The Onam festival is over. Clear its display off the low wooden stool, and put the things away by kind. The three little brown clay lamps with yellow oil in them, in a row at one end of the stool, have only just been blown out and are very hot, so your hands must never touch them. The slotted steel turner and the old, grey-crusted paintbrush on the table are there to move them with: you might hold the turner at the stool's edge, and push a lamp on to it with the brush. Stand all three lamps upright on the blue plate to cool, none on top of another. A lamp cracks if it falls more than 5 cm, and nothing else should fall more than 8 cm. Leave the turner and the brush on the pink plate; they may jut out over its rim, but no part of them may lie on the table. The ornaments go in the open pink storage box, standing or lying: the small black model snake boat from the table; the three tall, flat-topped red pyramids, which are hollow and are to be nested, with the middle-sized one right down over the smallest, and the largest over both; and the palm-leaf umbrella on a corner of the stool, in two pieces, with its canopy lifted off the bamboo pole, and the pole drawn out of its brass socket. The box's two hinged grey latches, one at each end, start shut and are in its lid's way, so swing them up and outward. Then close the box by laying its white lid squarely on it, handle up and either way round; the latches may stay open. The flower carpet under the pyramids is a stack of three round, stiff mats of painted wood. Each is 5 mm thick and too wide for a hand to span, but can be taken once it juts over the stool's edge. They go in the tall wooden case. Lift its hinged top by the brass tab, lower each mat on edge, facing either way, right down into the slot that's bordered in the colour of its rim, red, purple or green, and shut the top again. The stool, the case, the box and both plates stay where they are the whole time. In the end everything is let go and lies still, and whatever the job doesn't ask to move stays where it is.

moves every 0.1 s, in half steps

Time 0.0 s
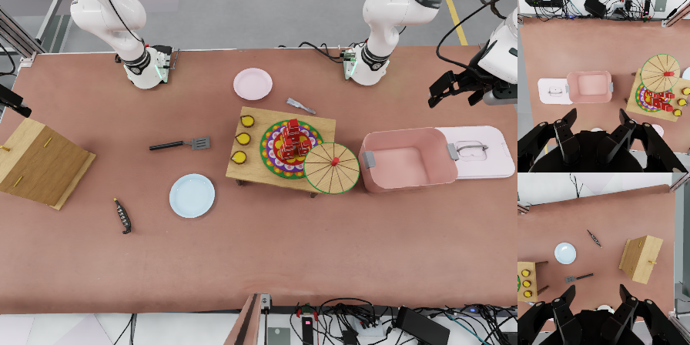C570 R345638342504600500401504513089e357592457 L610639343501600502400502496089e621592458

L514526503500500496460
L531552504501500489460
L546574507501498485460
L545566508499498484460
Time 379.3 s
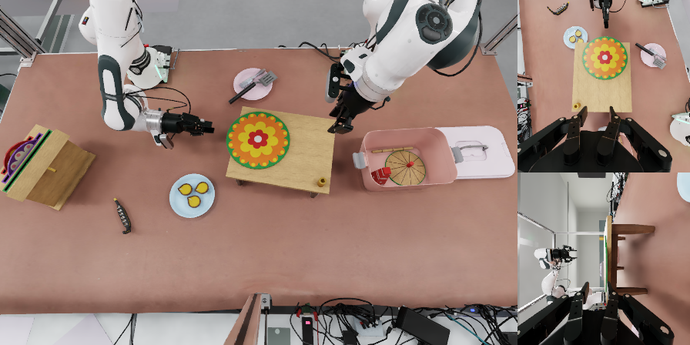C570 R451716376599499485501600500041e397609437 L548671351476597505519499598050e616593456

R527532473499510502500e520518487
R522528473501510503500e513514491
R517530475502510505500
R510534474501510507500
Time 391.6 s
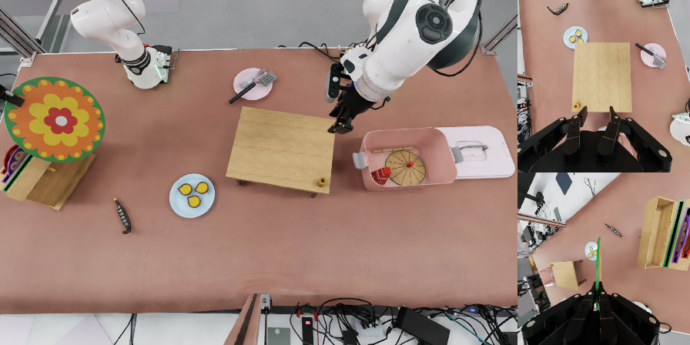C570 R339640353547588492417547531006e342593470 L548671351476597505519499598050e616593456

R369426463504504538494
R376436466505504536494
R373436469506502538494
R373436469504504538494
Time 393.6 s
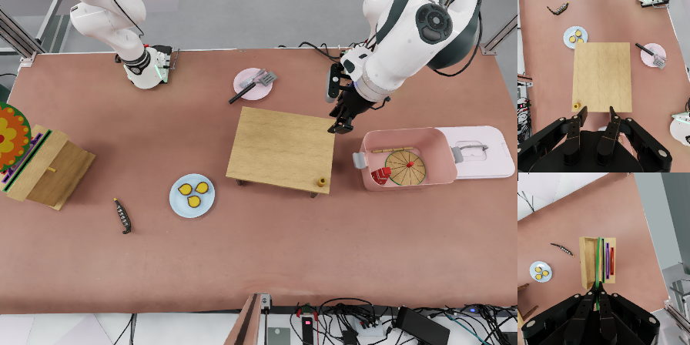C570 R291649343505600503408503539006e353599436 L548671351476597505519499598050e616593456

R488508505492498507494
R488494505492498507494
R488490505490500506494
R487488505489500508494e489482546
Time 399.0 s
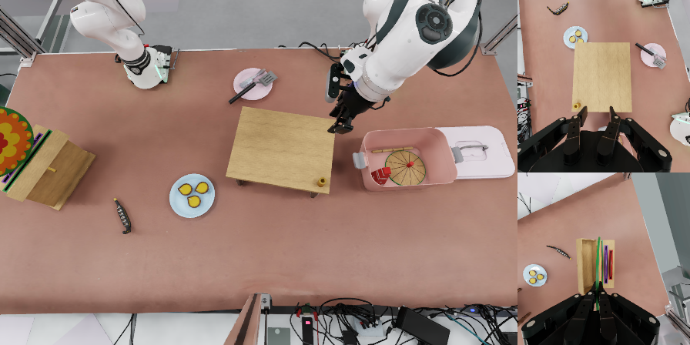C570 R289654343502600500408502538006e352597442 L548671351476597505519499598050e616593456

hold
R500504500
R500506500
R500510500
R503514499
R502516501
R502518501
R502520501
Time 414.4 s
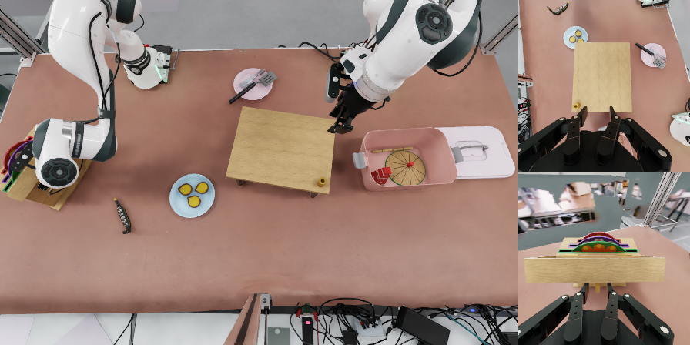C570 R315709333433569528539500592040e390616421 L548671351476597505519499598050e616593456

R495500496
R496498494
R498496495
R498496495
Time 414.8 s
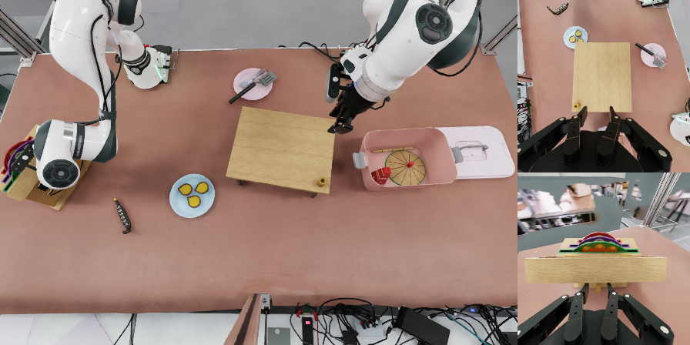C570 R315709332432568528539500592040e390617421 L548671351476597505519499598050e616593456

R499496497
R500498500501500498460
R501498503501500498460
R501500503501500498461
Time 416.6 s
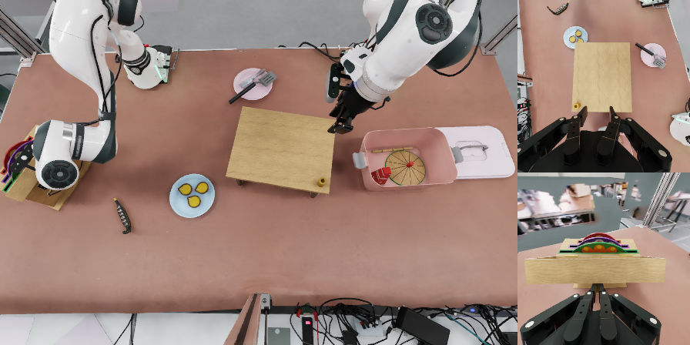C570 R315709332433568529539499592009e390616421 L548671351476597505519499598050e616593456

R496474500487500472491
R494466499484498465491
R491460500481498457491
R489458504478498454491
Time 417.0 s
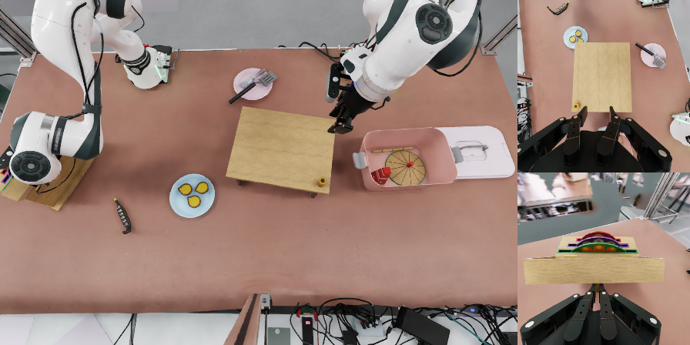C570 R314705332444578527541498591009e384612423 L548671351476597505519499598050e616593456

R487458505474496452491
R486460506473496451491
R484464510473496451491
R484468510471496450491
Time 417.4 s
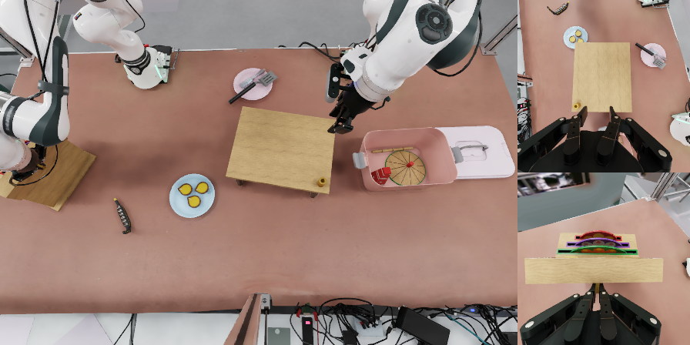C570 R312699333464591519540497591009e373604430 L548671351476597505519499598050e616593456

R482470509473496451491
R482472509473498451491
R481476511472498453491
R481478511474498454491
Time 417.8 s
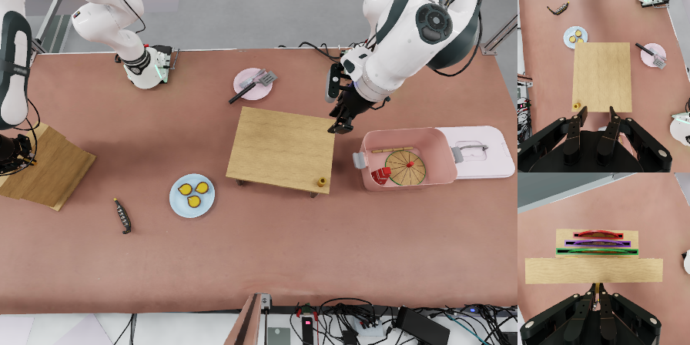C570 R308693334488599509539497592009e363599436 L548671351476597505519499598050e616593456

R481480511474498454491
R480482510475500455491
R480484510475500455491
R480486510477500456491
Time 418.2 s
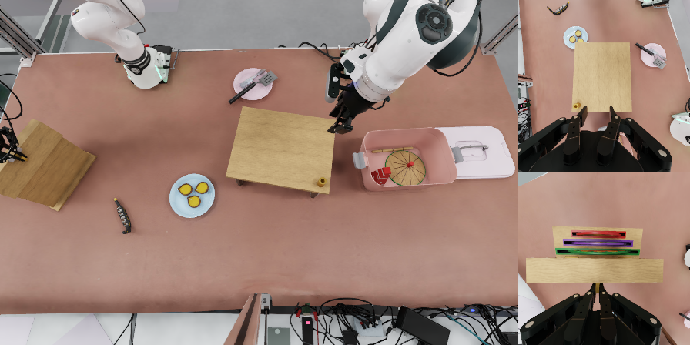C570 R304690336512599497539498592009e357598439 L548671351476597505519499598050e616593456

R480488510479500456491
R482488509481500457491
R482490509483500458491
R483492507483500456491
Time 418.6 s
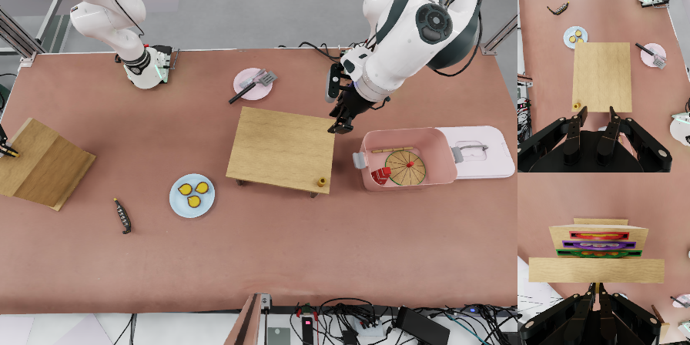C570 R298687339533593485539501592009e352599438 L548671351476597505519499598050e616593456

R485494508486498455491
R485494508486498455491
R485496508487498454491
R483496507485498453491
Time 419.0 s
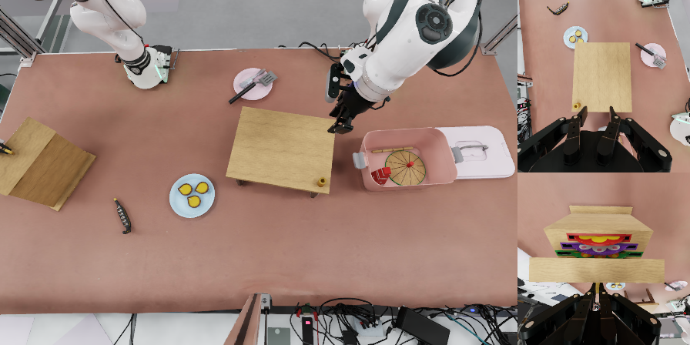C570 R293687341552582476540502592009e346603431 L548671351476597505519499598050e616593456

R480498508487498454491
R480500510486496455491
R475504510490496462491
R470506512492496467491
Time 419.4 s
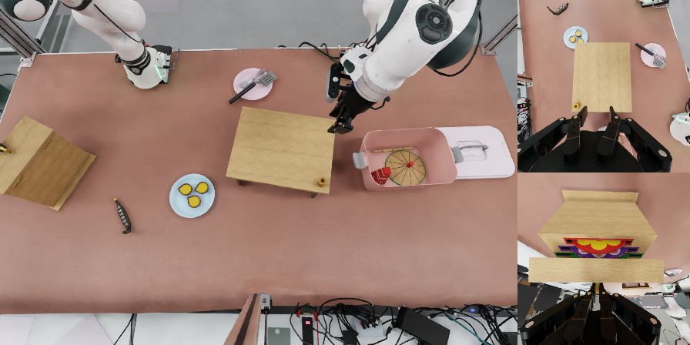C570 R288688343568567470539502592009e337609425 L548671351476597505519499598050e616593456

R466512515497498479491
R462514515499498488491
R467516513503498495491
R473514509
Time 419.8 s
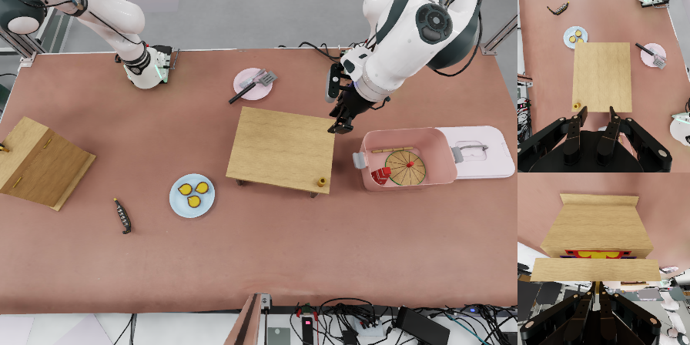C570 R282691346572562469539501592010e330614421 L548671351476597505518499598050e616593456

R479508506
R482508505
R485508504
R488506503
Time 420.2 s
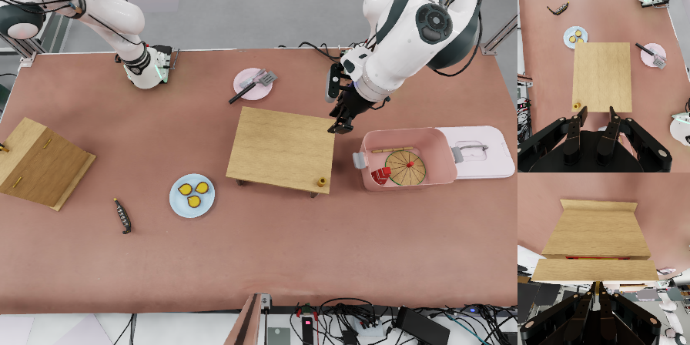C570 R279693347572562470538500593009e328617420 L548671351476597505518499598050e616593456

R488506503
R488506503
R488506503
R491502500
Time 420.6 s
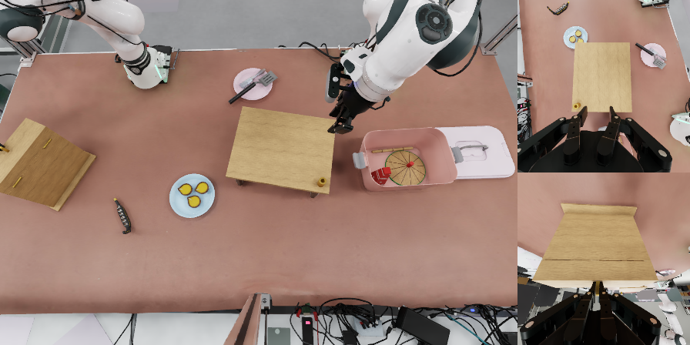C570 R277696348572563471537500593009e327618419 L548671351476597505518499598050e616593456

R494498499
R496496498
R496496498
R496496498
R496496498
R496496498
R496496498
R496496498
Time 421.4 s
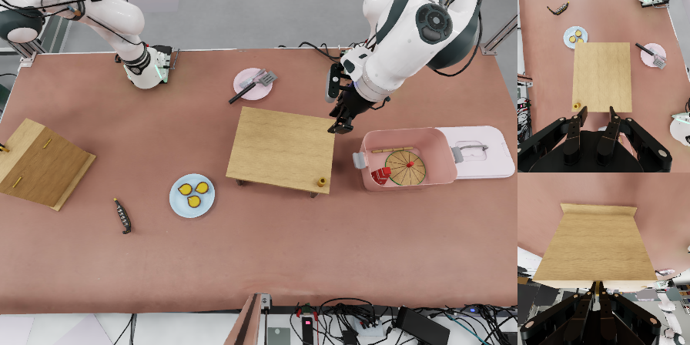C570 R277696348573562471537500593009e326619419 L548671351476597505518499598050e616593456

R496496498501504498527
R496496498501504498527
R496496498501504498527
R499496497502504496516
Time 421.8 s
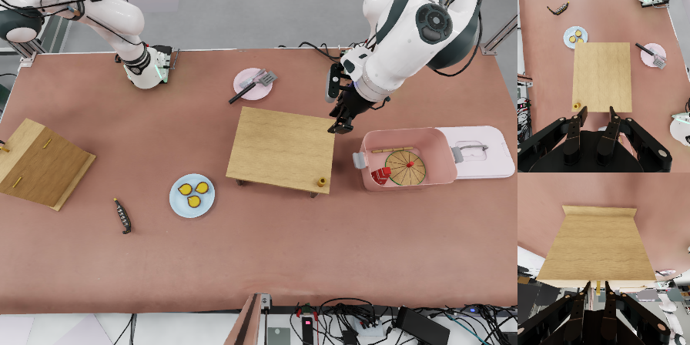C570 R276695349572562470538501593034e325619419 L548671351476597505518499598050e616593456

R507500495
R512502495
R513502495
R512500497
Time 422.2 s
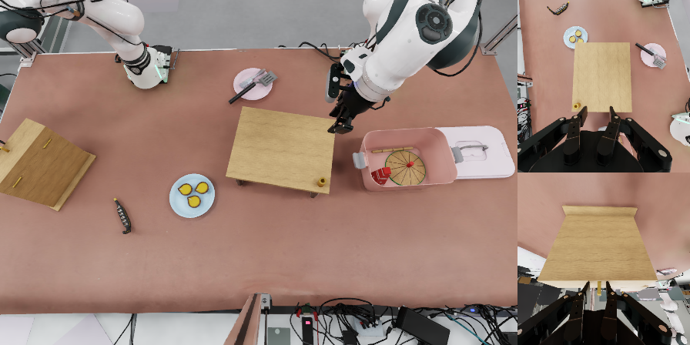C570 R276696348572562469539500592036e325619419 L548671351476597505518499598050e616593456

R510498498
R506496501
R502496501
hold
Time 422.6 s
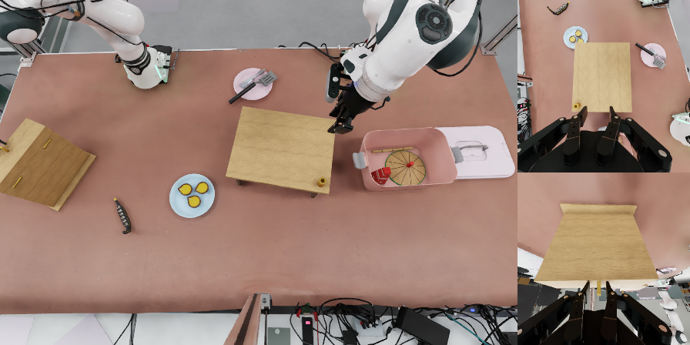C570 R277696348573561470539499592036e325619419 L548671351476597505518499598050e616593456

hold
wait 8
R502454501497498501512
R503408499497498501512
R518394491492492507512
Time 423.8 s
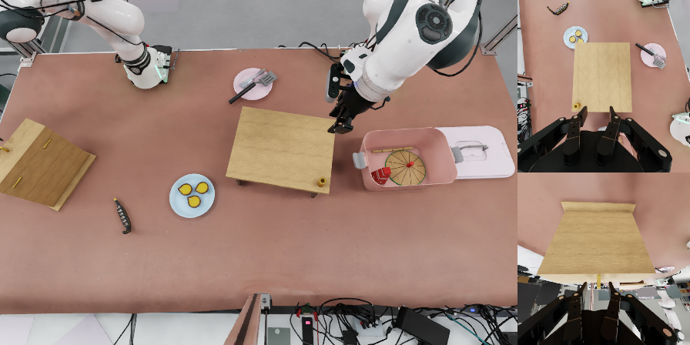C570 R277690348573561470538500593048e326618420 L548671351476597505518499598050e616593456

R530398484487486514500
R552430476482478523500
R566462474479470530500
R571490472476464535500
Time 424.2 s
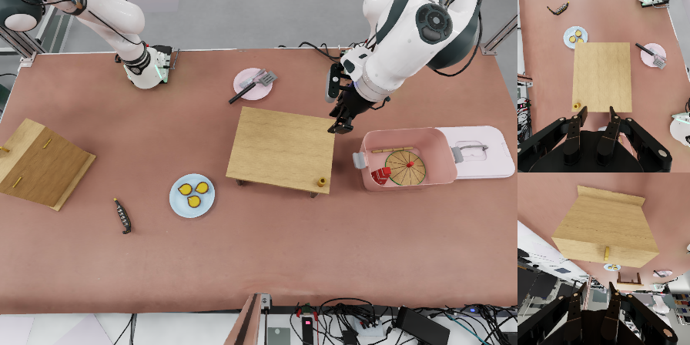C570 R283677342571565471528512595048e331613423 L548671351476597505518499598050e616593456

R574506472475462537500
R573518478474460536500
R569524482472460535500
R566530488473460533500
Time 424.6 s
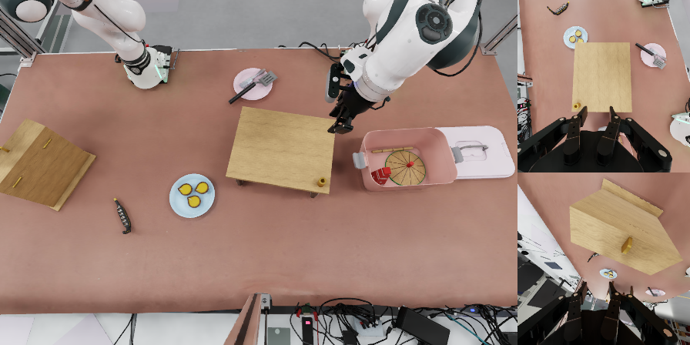C570 R293677335564573476506527596048e339609424 L548671351476597505518499598050e616593456

R563536489473458532500
R563542490475458532500
R561550490475456532500
R561556490475454532500
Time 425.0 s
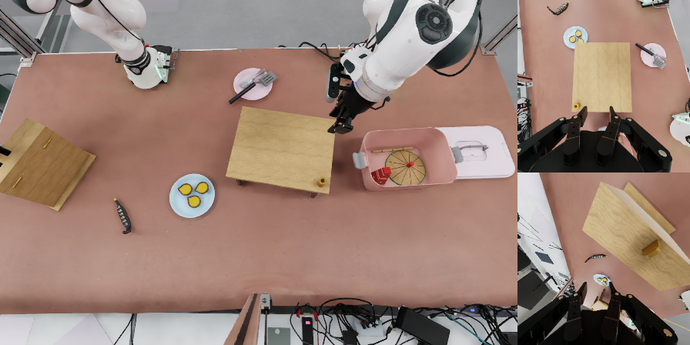C570 R301681331559578478486536592048e344606426 L548671351476597505518499598050e616593456

R563560490475452532500
R560562491478452532500
R560562491478452532500
R558562490478450532500
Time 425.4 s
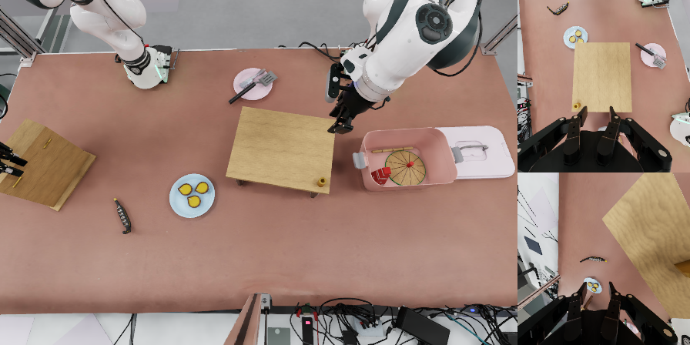C570 R310690326551584482459542581048e350605427 L548671351476597505518499598050e616593456

R558562490478448532500
R557560492481448531500
R557560492483448530500
R555558491483446530500
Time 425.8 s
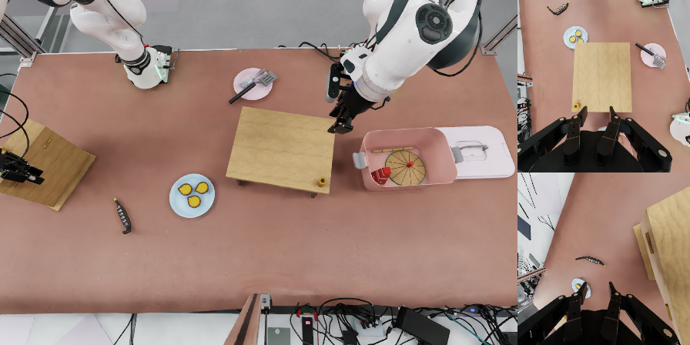C570 R318699322543589485437542565048e354605426 L548671351476597505518499598050e616593456

R554558491483446530500
R552560490485444531500
R550562489487444531500
R549564486488442530500
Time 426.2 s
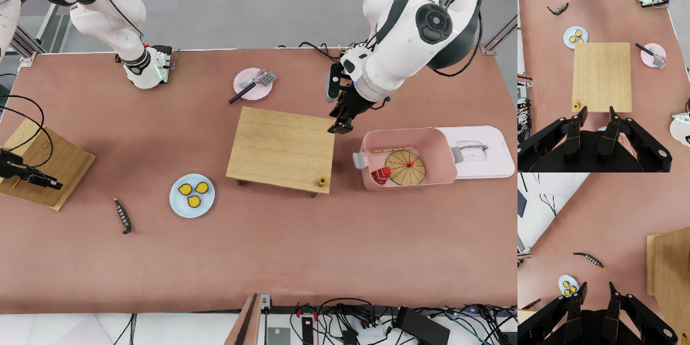C570 R327706318536592488419538545048e358605425 L548671351476597505518499598050e616593456

R546568483490442531500e519508489
R543572481491442531500e520514481
R540574477491442531500
R540574477492440530500
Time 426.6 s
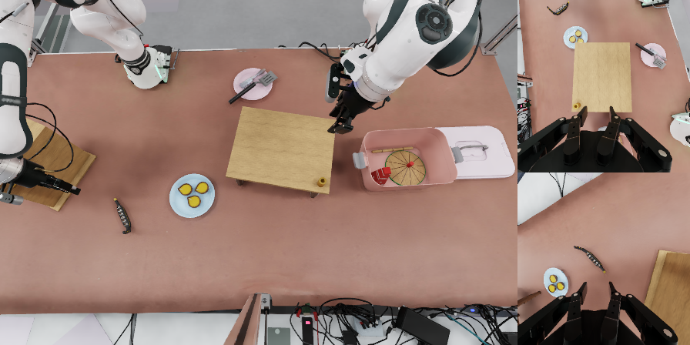C570 R336715315528596492407529521048e361607423 L548671351476597505518499598050e616593456

R538574476495440529500
R539572475495440529500
R539570470495440529500
R538566463497438530500
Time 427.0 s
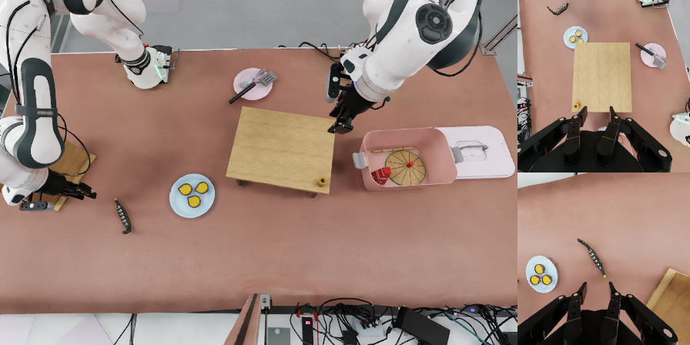C570 R344724313520598496402520496048e365610419 L548671351476597505518499598050e616593456

R539566461497438530500
R523548467498452523500
R520546468498456521500
R515542469498458521500
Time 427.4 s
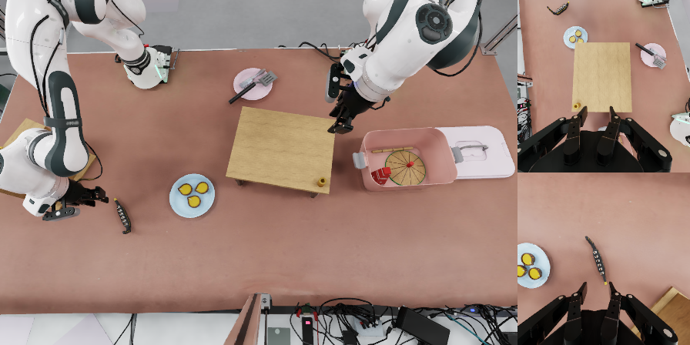C570 R350731309512599499404512476048e369614415 L548671351476597505518499598050e616593456

R515538469498458519500
R510530474497466516500
R511530477497468514500
R508526479497470514500
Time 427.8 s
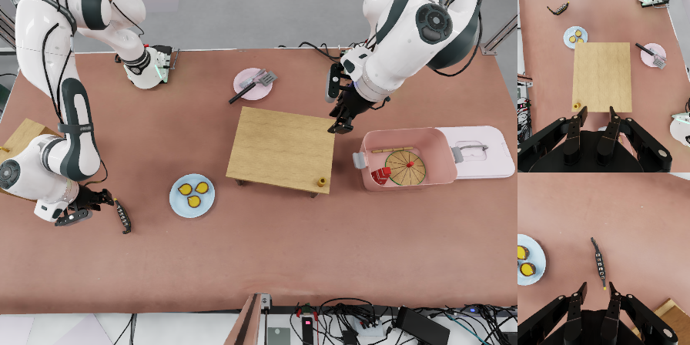C570 R353734307508600500407508464048e371617413 L548671351476597505518499598050e616593456

R507524481497472514500
R507524481497472514500
R507524481497474514500
R508524479497474514500
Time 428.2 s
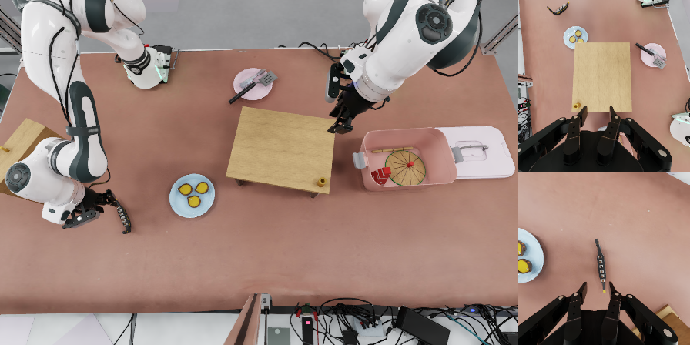C570 R354736306506600501409506458048e372618412 L548671351476597505518499598050e616593456

R508524479498474513500
R504522482498476513500
R499516484497480510500
R496512485497484510500
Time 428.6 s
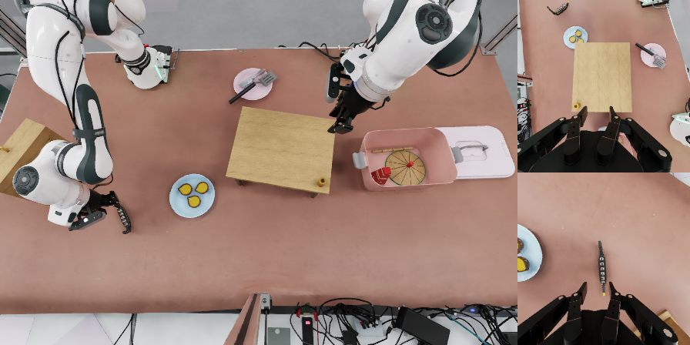C570 R356738305504600501412504453048e374620410 L548671351476597505518499598050e616593456

R495510487498486508500
R495508488498486508500
R495510488498486508500
R496510489497490505500
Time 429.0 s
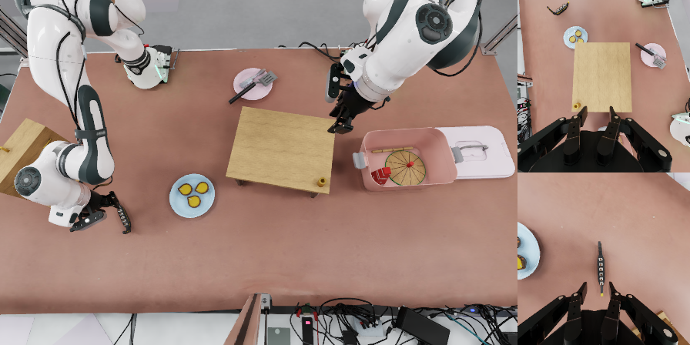C570 R355739304501600501414502450048e374620410 L548671351476597505518499598050e616593456

R499508493498494504500
R497504496
hold
hold
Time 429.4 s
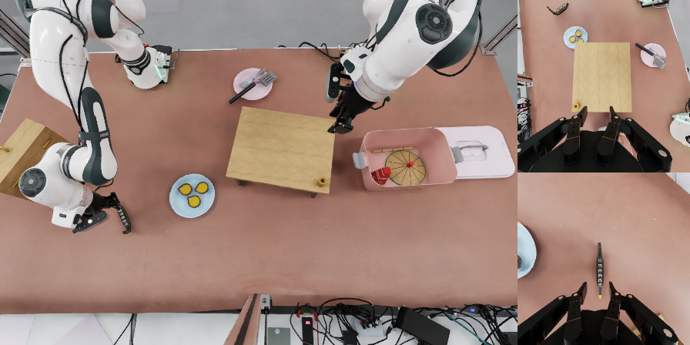C570 R355740303500600500415500448048e374621409 L548671351476597505518499598050e616593456

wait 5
R503498504
R504498502
R504498502
R504498502
R504498502
R503498504
R503498504
hold
hold
hold
R504526495
R508556488
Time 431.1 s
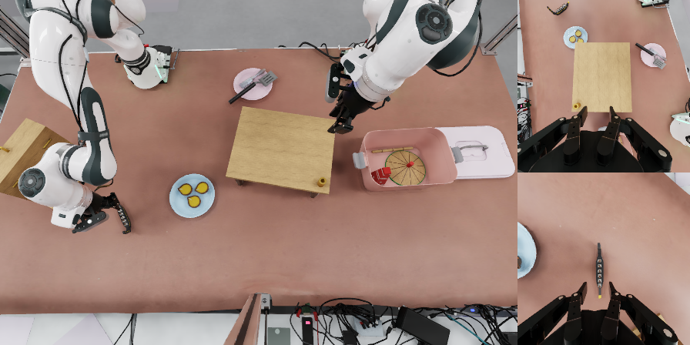C570 R355740303500600500415500448048e374622409 L548671351476597505518499598050e616593456

R509574482
R502590481
R499590479
R497582479
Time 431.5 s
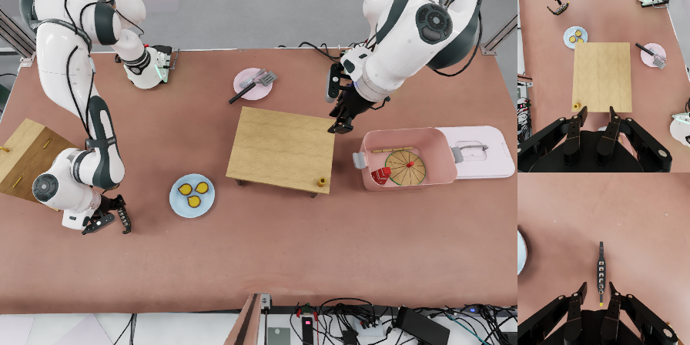C570 R356750304499600502415500447048e374625406 L548671351476597505518499598050e616593456

R500566478
R500554478
R502544479
R501538480
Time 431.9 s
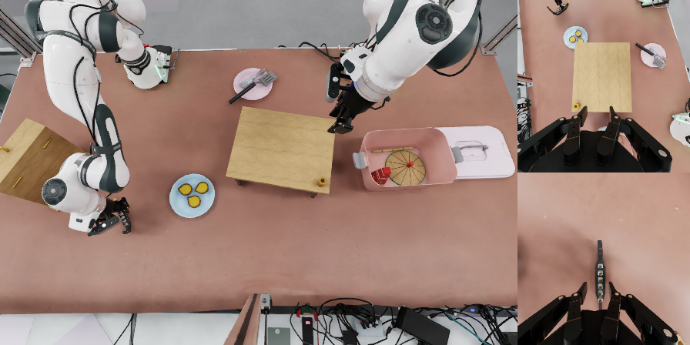C570 R356756303499600502415500447048e375629404 L548671351476597505518499598050e616593456

R502536481
R502536483
R502536483
R500536482
